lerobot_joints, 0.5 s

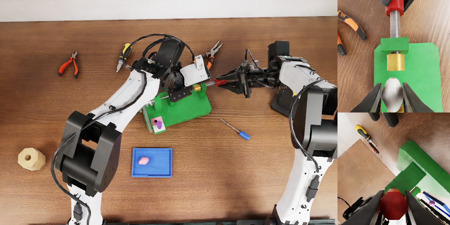R joints -5 130 89 -40 -66 49, 451 -138 82, 15 90 -42, -68 -21 -70, 22. L joints -28 120 93 -35 18 43, 422 -30 105, 23 -48 -85, -96 -28 -11, 21. Camera 39 34 883, 36 0 -93, -2 -100 -1
{"right_j1.pos": -5.2, "right_j2.pos": 130.3, "right_j3.pos": 88.8, "right_j4.pos": -39.9, "right_j5.pos": -65.5, "right_j6.pos": 48.9, "right_grip.pos": 23, "left_j1.pos": -27.9, "left_j2.pos": 119.8, "left_j3.pos": 92.6, "left_j4.pos": -35.5, "left_j5.pos": 18.4, "left_j6.pos": 43.2, "left_grip.pos": 22}

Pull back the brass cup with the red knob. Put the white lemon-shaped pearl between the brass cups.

{"right_j1.pos": -7.8, "right_j2.pos": 131.2, "right_j3.pos": 90.9, "right_j4.pos": -40.0, "right_j5.pos": -62.6, "right_j6.pos": 47.7, "right_grip.pos": 9, "left_j1.pos": -27.7, "left_j2.pos": 122.3, "left_j3.pos": 93.2, "left_j4.pos": -36.2, "left_j5.pos": 18.6, "left_j6.pos": 43.3, "left_grip.pos": 8}
